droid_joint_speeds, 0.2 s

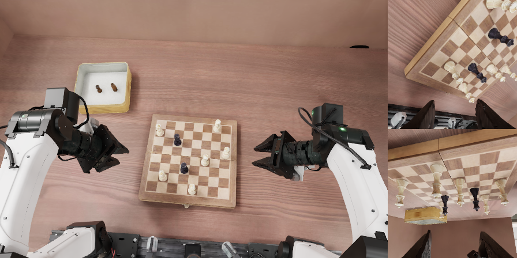R joints -5 78 54 -61 -44 100, 244 -155 150, 13 68 -72, -97 24 5, 36. L joints 6 71 59 -74 29 -36, 213 199 171, 13 -46 -88, 66 -62 43, 36. Camera 2 -6 809, 42 3 -90, 7 -100 0

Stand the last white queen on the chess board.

[-0.17, 0.02, 0.11, -0.09, 0.02, -0.01, 0.63, 0.00, 0.00, 0.00, 0.00, 0.00, 0.00, 0.63]
